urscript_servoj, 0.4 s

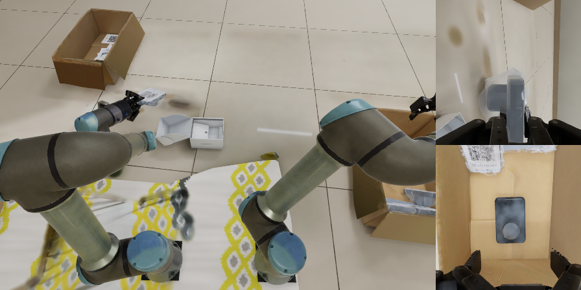R joints 29 -58 56 -88 -90 -53, 467 -770 272, 0 0 -100, 11 99 0, 88. L joints 102 -73 125 -200 -118 107, 603 344 219, 83 -31 -47, 44 -15 88, 21. Camera -126 -11 1005, 54 2 -84, 2 -100 -1
servoj([0.5064, -1.0111, 0.9752, -1.5435, -1.5767, -0.9335]) # right
rq_move(0) # right
servoj([1.7777, -1.2698, 2.1758, -3.4881, -2.0676, 1.8617]) # left
rq_move(193) # left

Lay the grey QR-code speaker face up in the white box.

rq_move(1) # right
servoj([1.7806, -1.2720, 2.1391, -3.4131, -2.1779, 1.9452]) # left
rq_move(255) # left
